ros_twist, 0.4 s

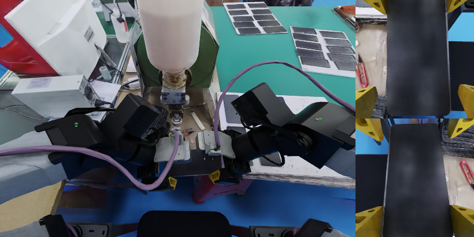R 187 -80 159, -3 57 -82, 100 4 0, 71. L 183 26 152, 3 -61 -80, -100 -5 0, 91. Camera 58 5 561, 54 2 -84, 2 -100 -1

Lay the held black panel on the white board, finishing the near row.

right_twist: {linear: {x: 0.004, y: -0.085, z: 0.001}, angular: {x: 0.00, y: 0.00, z: -0.21}}
right_gripper: {position: 0.061}
left_twist: {linear: {x: -0.006, y: 0.061, z: 0.021}, angular: {x: 0.00, y: 0.00, z: 0.00}}
left_gripper: {position: 0.091}
